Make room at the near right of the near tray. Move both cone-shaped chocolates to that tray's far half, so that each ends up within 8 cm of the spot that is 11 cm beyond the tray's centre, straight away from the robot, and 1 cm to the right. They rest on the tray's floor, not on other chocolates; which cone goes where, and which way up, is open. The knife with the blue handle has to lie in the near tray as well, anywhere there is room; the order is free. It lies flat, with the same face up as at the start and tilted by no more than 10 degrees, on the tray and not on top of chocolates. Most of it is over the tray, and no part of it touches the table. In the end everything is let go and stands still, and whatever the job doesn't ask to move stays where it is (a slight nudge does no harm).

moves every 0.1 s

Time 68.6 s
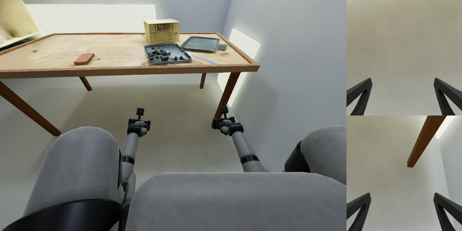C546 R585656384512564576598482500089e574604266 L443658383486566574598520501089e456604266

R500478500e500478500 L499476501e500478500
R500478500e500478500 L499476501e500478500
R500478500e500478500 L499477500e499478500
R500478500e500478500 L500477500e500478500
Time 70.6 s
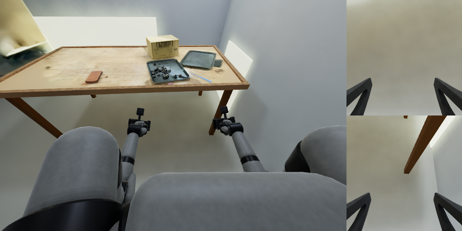C546 R585656384512564576598482500089e574604266 L443658383486566574598520501089e456604266

R500479500e500479500 L499477500e500479500
R500479500e500478500 L499477501e500478500
R500478500e500478500 L499476501e500478500
R500478500e500478500 L499476501e499478500
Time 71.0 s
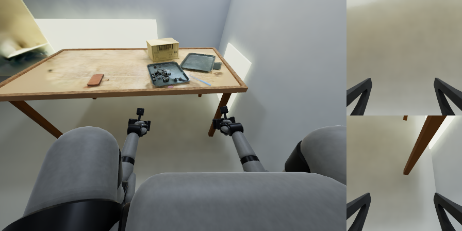C546 R585656384512564576598482500089e574604266 L443658383486566574598520501089e456604266

R500478500e500478500 L500477500e499478500
R500478500e500478500 L499477500e500478500
R500478500e500478500 L499477500e500478500
R500478500e500478500 L500476501e500478500
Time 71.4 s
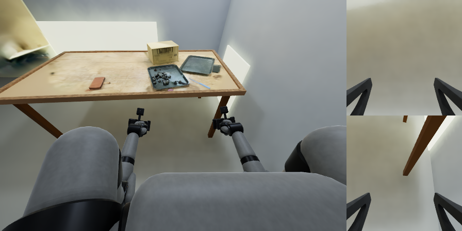C546 R585656384512564576598482500089e574605266 L443658383486566574598520501089e456605266

R500478500e500479500 L499476501e499478500
R500484500e500485500 L499482501e499484500
R500492500e500491500 L499490500e500492500
R500498500e500496500 L499495500e500497500
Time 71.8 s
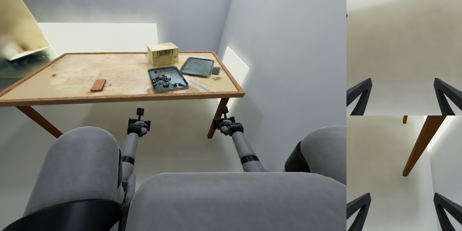C546 R585656384512564576598482500089e574604266 L444658383486566574598520501089e456604266

Re500498500 L500497501e500498500
Re500498500 L500497501e500498500
Re500498500 L499497500e500498500
L499498500
L500498501
